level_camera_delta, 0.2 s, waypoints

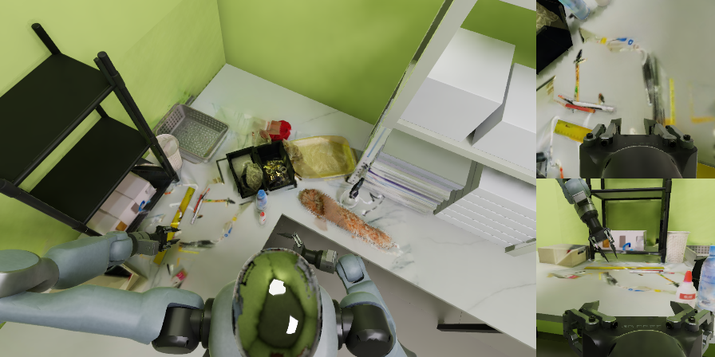R 33 1141 270, -93 20 30, 31 0 95, 103. L -339 1155 319, 37 85 37, -8 43 -90, 35. Camera 1211, 1 90 44, 100 -1 0

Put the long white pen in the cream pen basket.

R500500500499500500500 L509498507492455479499
